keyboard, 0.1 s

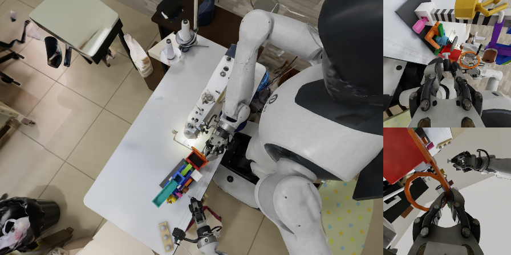R 70 808 59, -49 27 -83, 66 -50 -55, 8. L 11 861 -127, -30 51 80, -19 -86 48, 18. Camera 1017, 0 97 24, 100 0 0

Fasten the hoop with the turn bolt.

R> x8 L> d17 f8 w19 i6 e1 j2 x18
